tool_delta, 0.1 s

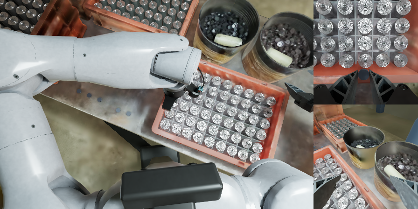R 402 525 185, -37 58 73, 89 1 45, 78. L 54 640 165, 8 100 -3, -36 0 -93, 17. Camera 803, 0 98 21, 100 0 0

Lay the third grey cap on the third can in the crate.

L500500500500500500493
